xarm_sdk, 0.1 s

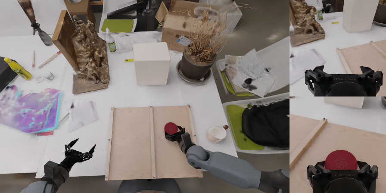R 426 -139 9, 67 27 -69, 38 -92 0, 90. L 299 334 200, 78 -24 -58, -28 -96 1, 102. Camera 151 16 1000, 46 2 -89, 2 -100 -2
right.set_servo_cartesian([425.9, -138.8, 8.6, -180.0, -46.0, 22.4])
right.set_gripper_position(752)
left.set_servo_cartesian([299.2, 334.4, 199.8, 179.0, -54.3, -15.7])
left.set_gripper_position(850)

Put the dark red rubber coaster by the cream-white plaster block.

right.set_servo_cartesian([420.3, -139.4, 32.9, -179.8, -45.3, 22.3])
right.set_gripper_position(681)
